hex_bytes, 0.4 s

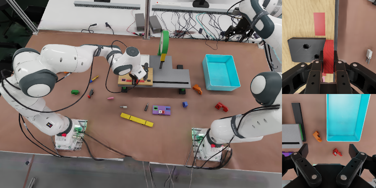R 593 686 674, 0 100 -8, 100 0 -4, 88. L -44 939 523, -1 100 3, -4 3 -100, 17. Camera 1113, 1 91 41, 100 -1 0

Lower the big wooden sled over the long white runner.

800800800800800800000803801829800800800FFD
